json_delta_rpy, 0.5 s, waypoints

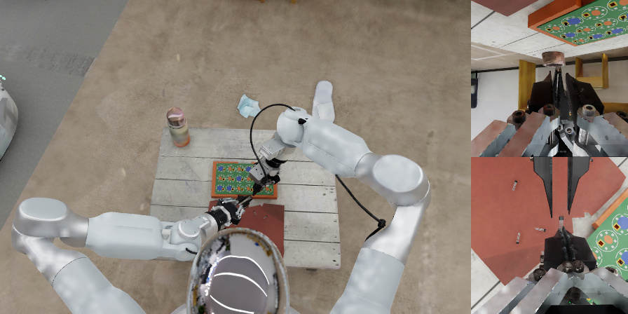R 458 -33 414, -36 34 -87, 69 73 0, 2. L 440 -19 421, 64 -60 -49, 69 73 0, 13. Camera -29 -4 1602, 46 3 -89, 5 -100 -1

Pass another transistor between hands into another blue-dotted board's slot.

{"right": {"position": {"x": 1.2, "y": -1.1, "z": 0.7}, "rotation": {"roll": -0.4, "pitch": -0.5, "yaw": 0.3}, "grip": 0.00}, "left": {"position": {"x": 5.3, "y": -4.7, "z": -4.0}, "rotation": {"roll": -0.1, "pitch": -0.1, "yaw": 0.2}, "grip": 0.14}}
